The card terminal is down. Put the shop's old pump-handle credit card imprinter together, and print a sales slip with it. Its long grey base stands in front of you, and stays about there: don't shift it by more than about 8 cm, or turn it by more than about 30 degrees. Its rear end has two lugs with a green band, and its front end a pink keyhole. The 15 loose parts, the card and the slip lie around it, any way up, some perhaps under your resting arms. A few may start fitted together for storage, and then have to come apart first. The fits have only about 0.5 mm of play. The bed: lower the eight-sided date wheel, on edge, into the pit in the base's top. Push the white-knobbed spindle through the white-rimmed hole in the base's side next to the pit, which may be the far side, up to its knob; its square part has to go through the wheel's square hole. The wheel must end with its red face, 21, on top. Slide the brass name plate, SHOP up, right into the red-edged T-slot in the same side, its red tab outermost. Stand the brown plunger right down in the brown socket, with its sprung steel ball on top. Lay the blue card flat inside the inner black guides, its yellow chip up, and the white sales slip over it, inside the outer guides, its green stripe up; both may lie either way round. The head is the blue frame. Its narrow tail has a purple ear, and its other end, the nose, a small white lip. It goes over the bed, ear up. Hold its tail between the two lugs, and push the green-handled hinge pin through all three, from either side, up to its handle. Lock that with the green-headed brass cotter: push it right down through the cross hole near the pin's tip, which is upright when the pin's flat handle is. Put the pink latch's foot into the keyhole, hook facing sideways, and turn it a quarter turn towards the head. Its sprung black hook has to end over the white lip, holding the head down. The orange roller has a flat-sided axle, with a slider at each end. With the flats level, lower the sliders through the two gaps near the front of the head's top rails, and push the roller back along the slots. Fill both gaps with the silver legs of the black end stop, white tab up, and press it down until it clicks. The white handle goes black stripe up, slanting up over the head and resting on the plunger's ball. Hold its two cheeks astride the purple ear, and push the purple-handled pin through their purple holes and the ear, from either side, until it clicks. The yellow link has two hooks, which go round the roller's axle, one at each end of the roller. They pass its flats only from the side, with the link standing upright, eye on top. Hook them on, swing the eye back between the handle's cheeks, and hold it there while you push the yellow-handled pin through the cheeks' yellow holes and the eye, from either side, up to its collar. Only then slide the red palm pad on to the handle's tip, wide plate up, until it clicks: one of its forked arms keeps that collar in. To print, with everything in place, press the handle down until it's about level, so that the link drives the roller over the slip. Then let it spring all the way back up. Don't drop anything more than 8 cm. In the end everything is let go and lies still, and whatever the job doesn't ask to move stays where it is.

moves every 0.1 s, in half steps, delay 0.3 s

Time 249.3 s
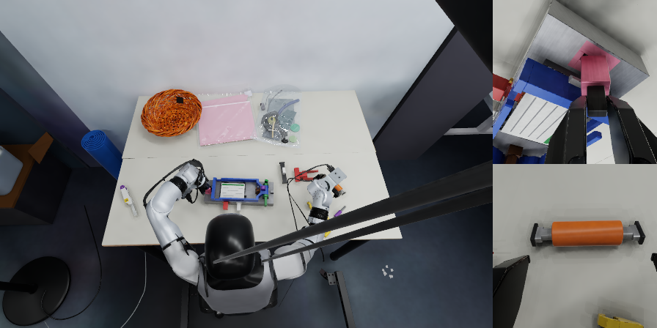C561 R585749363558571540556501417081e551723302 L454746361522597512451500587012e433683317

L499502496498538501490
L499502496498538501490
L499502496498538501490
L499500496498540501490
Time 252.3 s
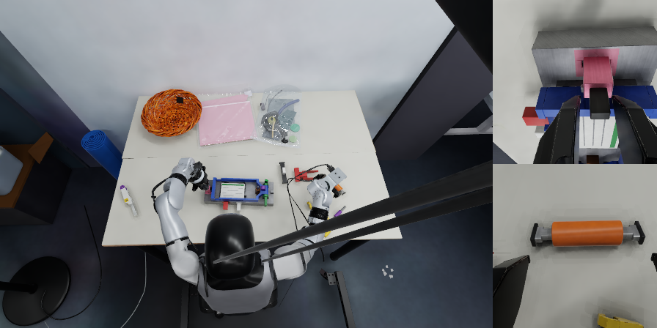C561 R585749363558571540556501417081e552723303 L455747361526597498505500600020e439683320

R499496503495500504500 L496474500
R496492506491500510500 L491448499
R494492507488498513500 L499440496500500494500
R495496504488498513500 L510448492495500487500
R496500501493498509500 L541468489494500472500
R496504500496500506500 L564482494496502461500
R497504499 L574486494498500454500
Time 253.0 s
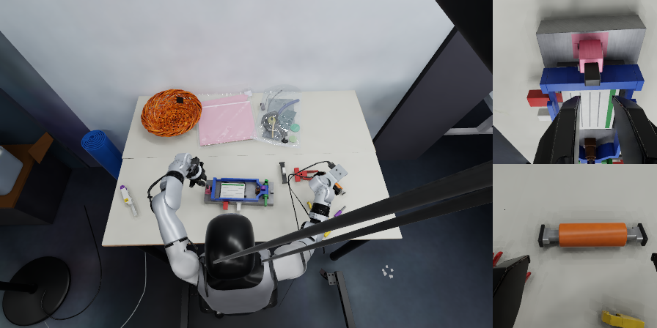C561 R585746365554576537557500418081e552720306 L454737361528596498505500600020e438680319

L578486491495500453500
L576476493497498452500
L573472494496498450500
L569466496496496450500
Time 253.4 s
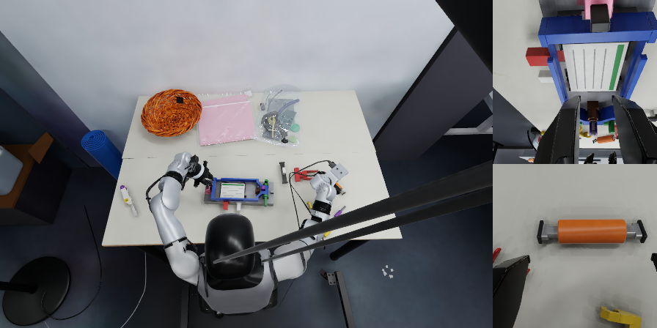C561 R585747365552577536557499418081e552719307 L465734360550587496505501600020e437680318

L567460497496496450500e498508501
L561454499496494450500
L555454499497494452500
L549448501497494452500
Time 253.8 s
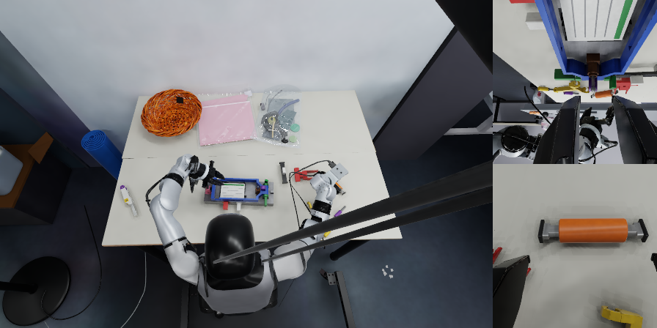C561 R584747365552578536557500418081e552719307 L477729359572569496504502600020e435683318

L546442502496492450500
L538438505496490450500
L534436506496490450500
L529434509496490450500
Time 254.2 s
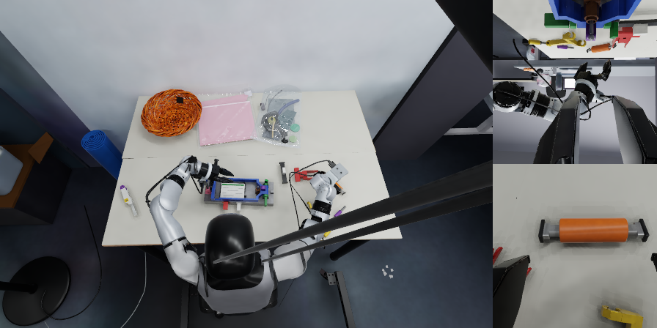C561 R584747365552578536557500418081e552719307 L486720359589545499499504600020e434685318

L523432511496490450500
L515428512496488450500
L511426513496488450500
L503426514496488448500
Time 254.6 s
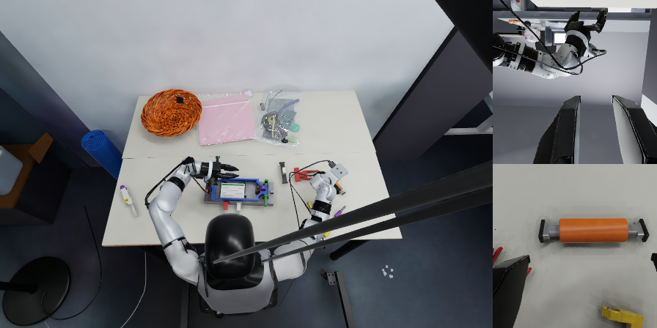C561 R584747365552578536557500418081e552719307 L490710361598520504494507600020e433687318

L499426515496488450500
L489426517496486450500
L484426519495486451500
L477428519495484451500
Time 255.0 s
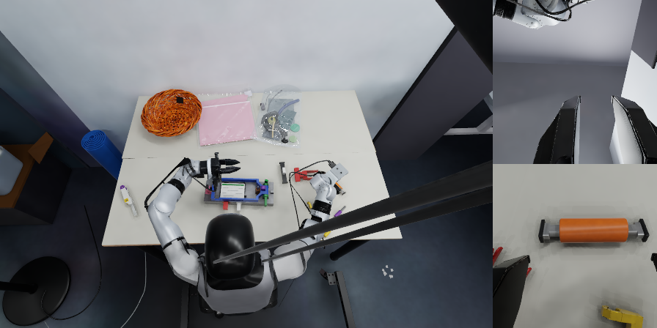C561 R584747365552578536557500418081e552719307 L491701364599497511489512599020e432689317

L473428520495484451500
L465432519495484451500
L458434520495484451500
L452438520493484452500
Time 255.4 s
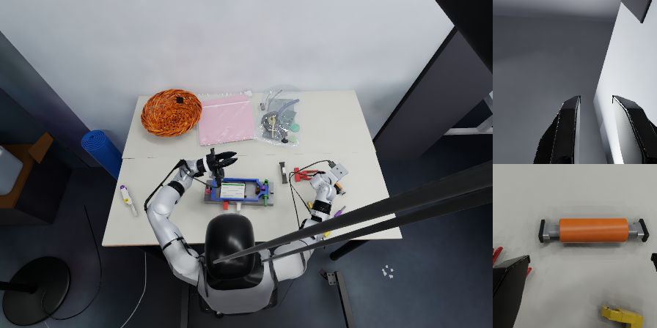C561 R584747365552578536557500418081e552719307 L487690367594472521484518597020e430691317

L452438520493484452500
L446444520493484453500
L439448518493484453500
L432454519493484453500e488524490
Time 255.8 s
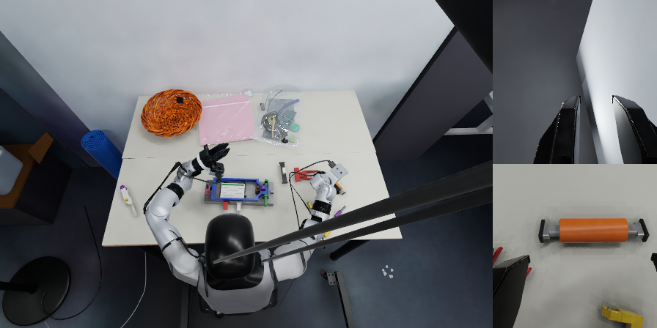C561 R584747365552578536557500418081e552719307 L480681372581450532479528594020e428693316

L432456519493484452500e488524490
L435456515494486455500
L442462511494488462500
L449472506495490468500
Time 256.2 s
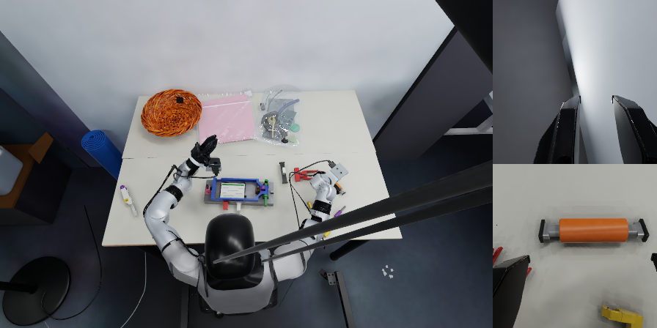C561 R584747365552578536557500418081e552719307 L469676376561434544477538589020e427696314

L467482502499494479500
L473484502499496481500
L475488501498496484500
L475488501498496484500
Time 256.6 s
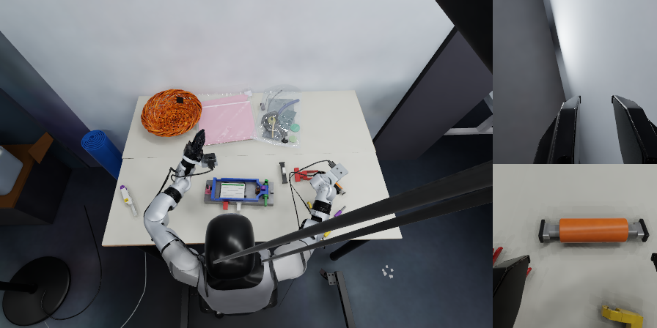C561 R584747365552578536557500418081e552719307 L460671378545426550478546586020e426698313

L477490500499496485500
L477490500499496485500
L478490499499498485500
L478490498499498485500
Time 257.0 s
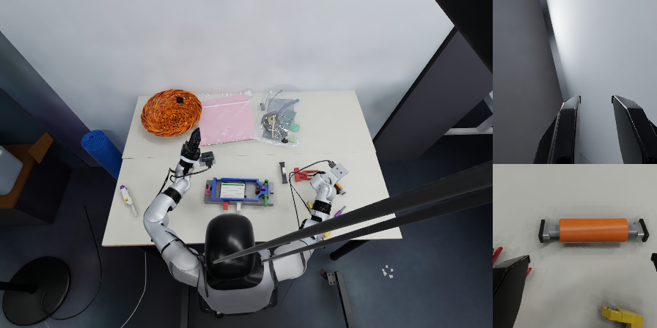C561 R584747365552578536557500418081e552719307 L457671379539425553478548585020e425698313

L480490497500498487500
L488492496499498492500
L494492496
L496494495
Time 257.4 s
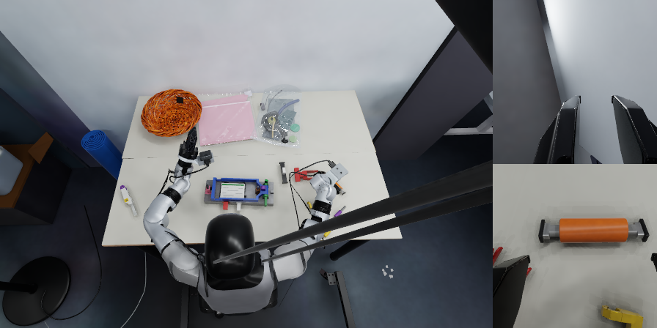C561 R584747365552578536557500418081e552719307 L454670380533423555479551584020e425699313

L496494495
L496494495
L497494497
L497496499
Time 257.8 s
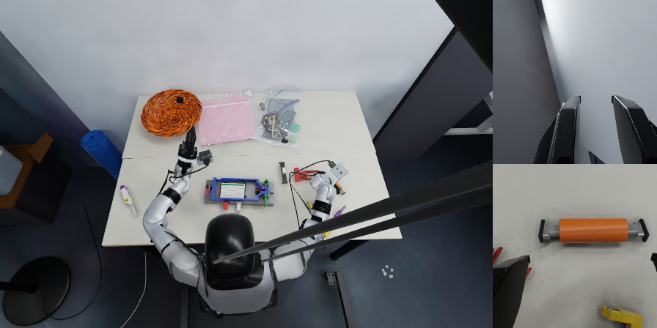C561 R584747365552578536557500418081e552719307 L453670380532423555479551583020e425699313

hold
hold
hold
L474498505497496486500
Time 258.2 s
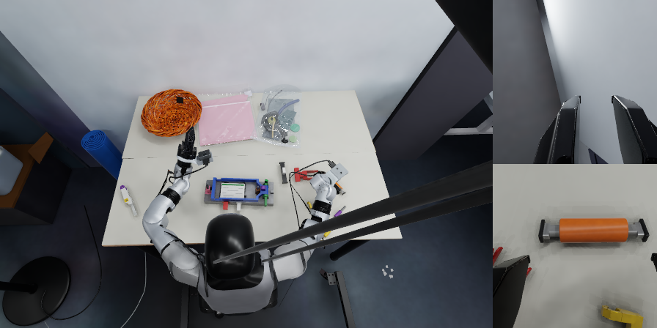C561 R584747365552578536557500418081e552719307 L453669380531422555480551584020e424699312

L444496510491490471500
L423500511490484461500
L418502509489484459500
L418506509489484457500
L419508506489484457500
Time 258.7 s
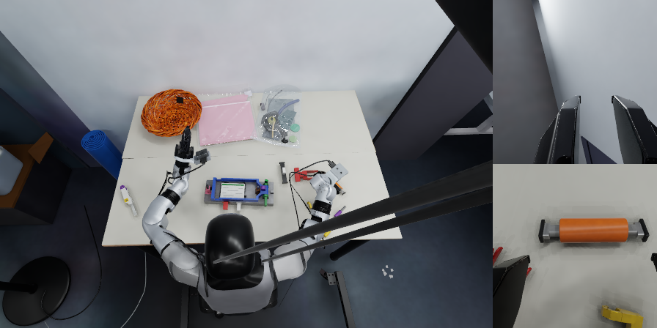C561 R584747365552578536557500418081e552719307 L445670381519422559483557580020e424700311

L420514504489484457500
L420520502487486460500
L422524501487486458500
L425526500487486458500
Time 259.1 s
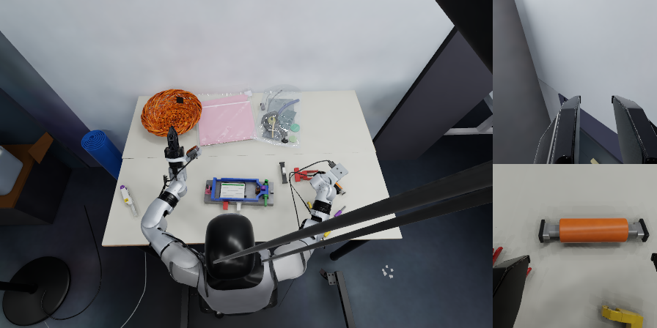C561 R584747365552578536557500418081e552719307 L429672382489426567492568573020e422702309

L428532497487488458500
L430536494487488460500
L433538493487490460500
L437540491487490458500
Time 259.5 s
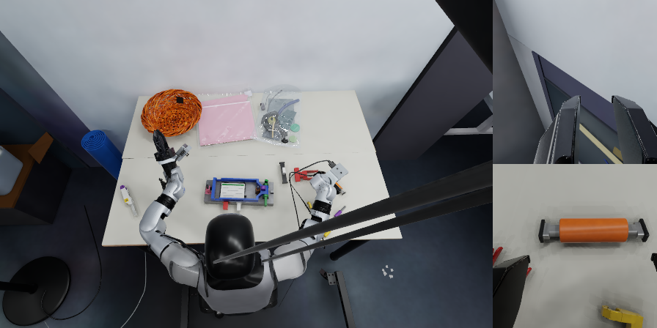C561 R584747365552578536557500418081e552719307 L417677383468437571503574567020e420703308

L441544490487490458500e495520487
L445546488487490458500e495520487
L450544485489492459500
L453544483489494459500
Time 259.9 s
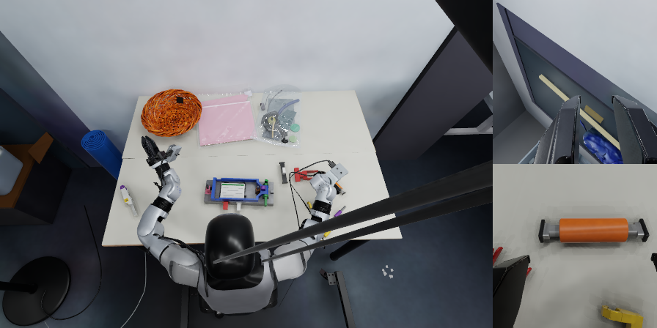C561 R584747365552578536557500418081e552719307 L405686381449455573518578561020e419705305

L460550483489494457500
L464552483489496457500
L472554481489498457500
L476554481489498457500
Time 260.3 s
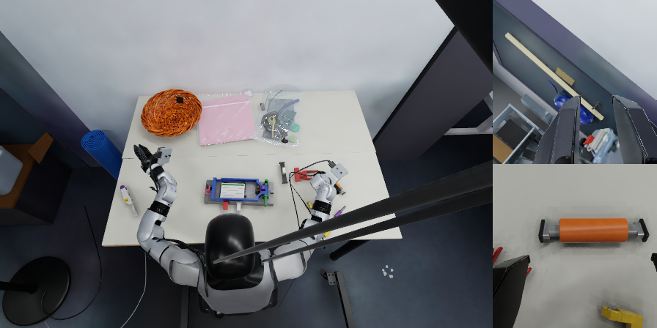C561 R584747365552578536557500418081e552719307 L395697378435478573537575555020e417708302

L482550481489500457500
L488548479489500457500
L496548478489504457500
L501546478490504457500
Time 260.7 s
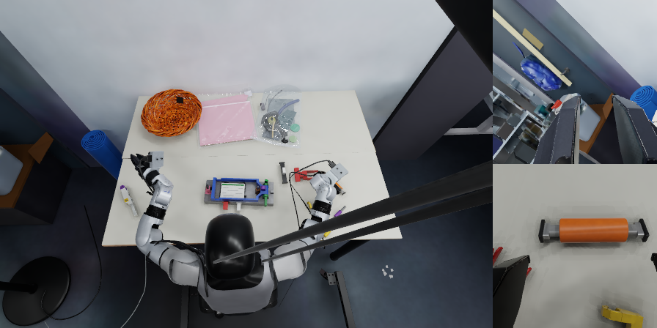C561 R584747365552578536557500418081e552719307 L390707374431502572555566550020e416710299

L507542478491506459500
L511540479491508459500
L521536477493510458500
L526530478493512458500
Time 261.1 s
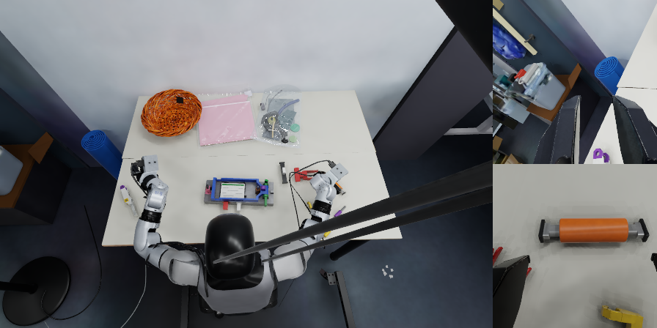C561 R584747365552578536557500418081e552719307 L390716370436526573572552545020e415711296

L534522477495514457500
L538520477495516457500
L544512475496520459500
L549508476497522463500
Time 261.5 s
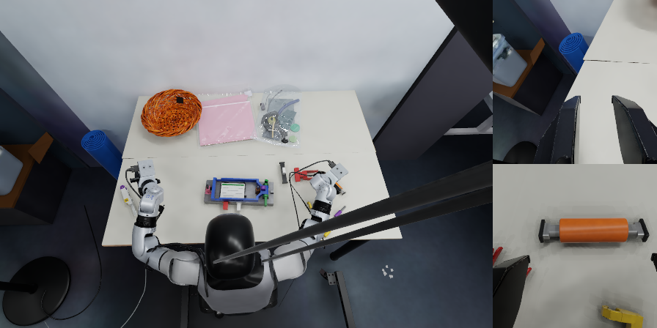C561 R584747365552578536557500418081e552719307 L395722366450544575586533538020e413712292

L536504482497516475500
L531498486498512482500
L531500486498512484500
L531500486499512485500
